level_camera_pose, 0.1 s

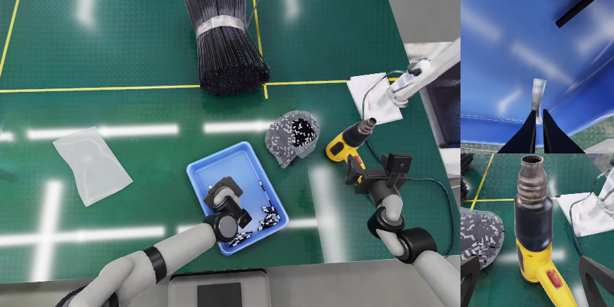R 386 652 210, 0 40 92, 100 0 0, 89. L -19 812 147, -29 91 29, -72 0 -69, 6. Camera 852, 3 95 32, 100 -3 0
R597663302500540592600500500089 L495703287471591529428500431006

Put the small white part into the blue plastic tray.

R597663303500540592600500500090 L496705287471591529428500430002
